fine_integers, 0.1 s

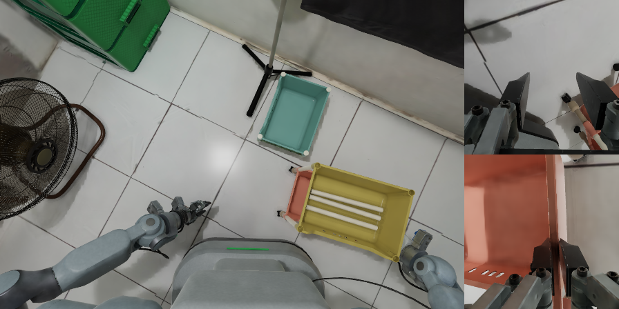R 142 -462 147, 38 32 -87, -26 -86 -43, 8. L 190 169 186, 16 -46 -88, 74 -53 41, 45. Camera 294 11 1231, 11 5 -99, 1 -100 -5
14195,-46165,14665,-26626,4769,-4634,798,19019,16859,18569,23837,11336,-777,4477

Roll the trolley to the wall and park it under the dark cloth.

14476,-49355,14665,-26650,4799,-4641,0,18992,16880,18563,23845,11335,-779,4476
